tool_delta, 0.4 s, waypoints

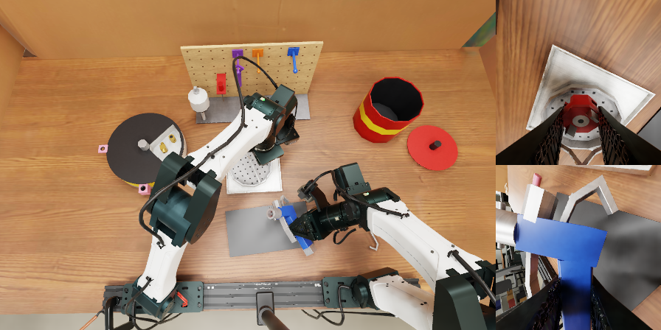R 113 738 91, -71 69 -14, 60 70 40, 28. L 33 744 296, 3 100 3, 47 1 -88, 37. Camera 801, -1 94 34, 100 1 0

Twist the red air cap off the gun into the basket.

R500500500500500500472 L491502525497496499463
